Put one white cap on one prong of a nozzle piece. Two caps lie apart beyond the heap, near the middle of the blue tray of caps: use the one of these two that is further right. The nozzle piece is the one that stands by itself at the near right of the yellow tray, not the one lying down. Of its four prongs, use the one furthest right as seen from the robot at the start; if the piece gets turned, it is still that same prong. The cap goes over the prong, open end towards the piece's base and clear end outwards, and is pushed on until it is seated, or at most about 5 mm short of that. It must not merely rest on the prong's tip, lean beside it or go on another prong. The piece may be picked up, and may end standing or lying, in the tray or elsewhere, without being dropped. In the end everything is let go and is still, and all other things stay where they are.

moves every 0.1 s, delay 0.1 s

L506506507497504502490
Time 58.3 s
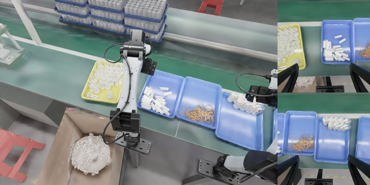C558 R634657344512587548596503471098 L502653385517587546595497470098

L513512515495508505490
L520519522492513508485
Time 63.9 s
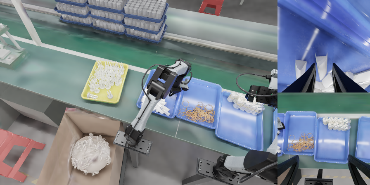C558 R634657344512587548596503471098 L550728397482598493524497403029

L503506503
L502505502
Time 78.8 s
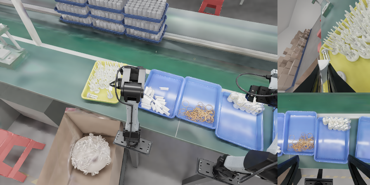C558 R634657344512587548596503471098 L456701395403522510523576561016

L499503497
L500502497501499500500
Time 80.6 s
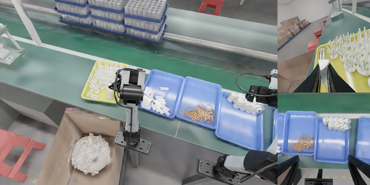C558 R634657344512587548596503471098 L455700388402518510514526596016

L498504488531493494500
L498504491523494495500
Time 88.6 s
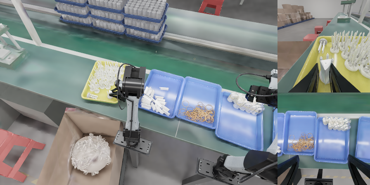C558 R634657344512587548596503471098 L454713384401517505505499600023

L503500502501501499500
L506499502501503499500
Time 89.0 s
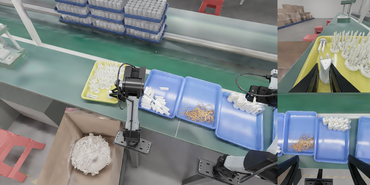C558 R634657344512587548596503471098 L455713383402517506506501600027

L512464504502508499506
L511450509506508501500
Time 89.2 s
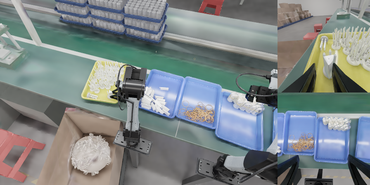C558 R634657344512587548596503471098 L457713381403523508509506599033

L508443512509508504500
L506444511508507506500
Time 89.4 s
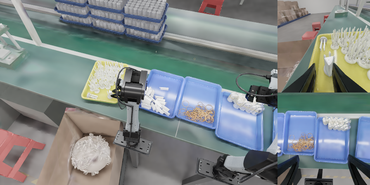C558 R634657344512587548596503471098 L458706383404525512513503599033

L503459508506505507500
L501470507506503507500
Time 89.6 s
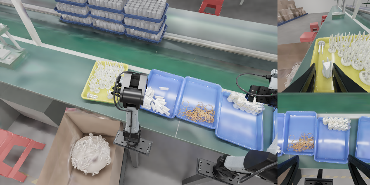C558 R634657344512587548596503471098 L459702383404525515516504599033

L500477506507501506500
L501478507509501506500
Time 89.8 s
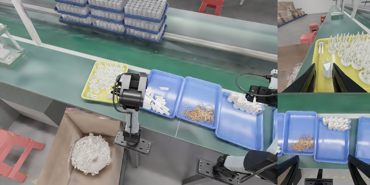C558 R634657344512587548596503471098 L459702383404525515517507598033

L501477508511500506500
L501476508511500506500
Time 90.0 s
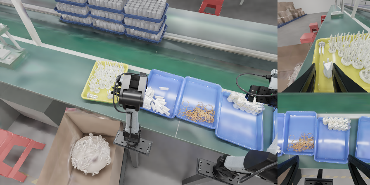C558 R634657344512587548596503471098 L459702383404526515517507598033

L500477508511500506500
L499478507510500506500
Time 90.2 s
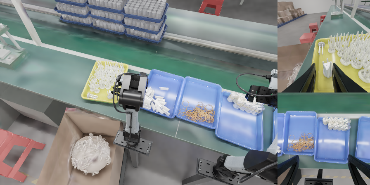C558 R634657344512587548596503471098 L459701383404525516517505598033

L499483505507500506500
L499490504505500504500
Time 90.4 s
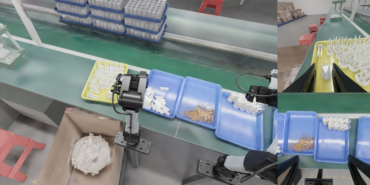C558 R634657344512587548596503471098 L459698384404521517517501598033

L500495503503500503500
L500499501
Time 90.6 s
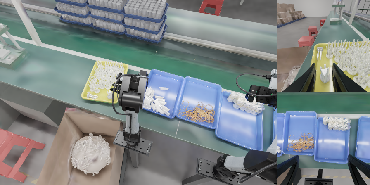C558 R634657344512587548596503471098 L459696384403519517517500598033

hold
hold
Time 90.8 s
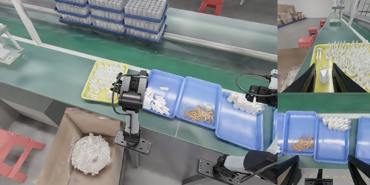C558 R634657344512587548596503471098 L459696384403518517517499598033

L500502500
L500502500
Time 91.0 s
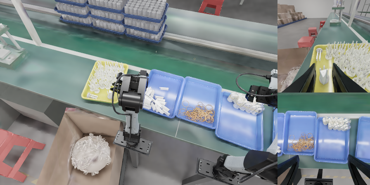C558 R634657344512587548596503471098 L459696385403518517517499598033

L500502499
L500502499
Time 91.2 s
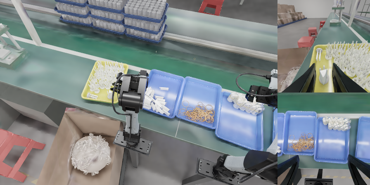C558 R634657344512587548596503471098 L459696385403518517517498598033

L500502499
L500502499
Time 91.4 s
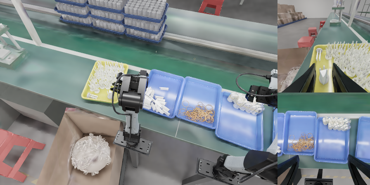C558 R634657344512587548596503471098 L459696385403518517517498598033

L500502499
L500502499
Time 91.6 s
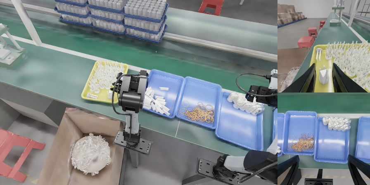C558 R634657344512587548596503471098 L459696385403518517517498598033

L500502499
L500502499
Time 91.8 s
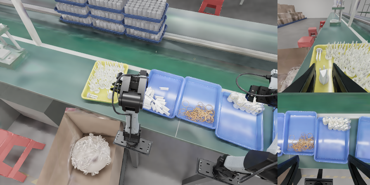C558 R634657344512587548596503471098 L459696385403518517517498598033

hold
hold
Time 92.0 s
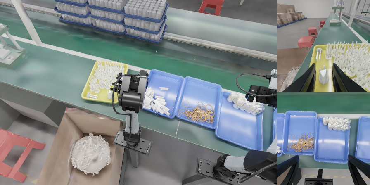C558 R634657344512587548596503471098 L459696385403518517517498598033

hold
hold
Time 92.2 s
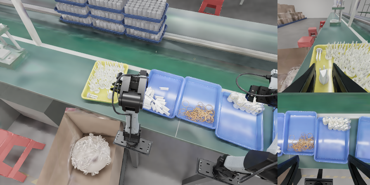C558 R634657344512587548596503471098 L459696385403518517517498598033

done
